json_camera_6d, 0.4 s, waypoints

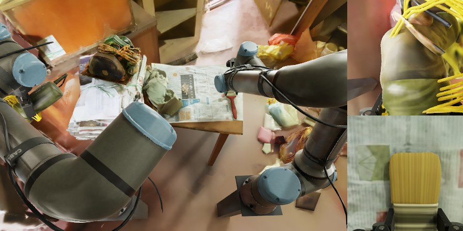R 312 -122 1115, 2 49 87, 100 -4 1, 54. L -526 -17 748, -23 63 74, -59 -70 40, 77. Camera 931, -2 -49 -87
{"right": {"position": [0.312, -0.122, 1.115], "rotation": [-0.041, -0.872, 0.488, 0.999, -0.044, 0.006], "gripper": 0.054}, "left": {"position": [-0.526, -0.017, 0.748], "rotation": [-0.772, 0.349, -0.532, -0.594, -0.695, 0.405], "gripper": 0.077}}

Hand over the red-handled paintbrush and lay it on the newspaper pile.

{"right": {"position": [0.339, -0.136, 1.087], "rotation": [0.201, -0.840, 0.504, 0.979, 0.187, -0.080], "gripper": 0.014}, "left": {"position": [-0.526, -0.017, 0.748], "rotation": [-0.772, 0.349, -0.532, -0.594, -0.695, 0.405], "gripper": 0.036}}
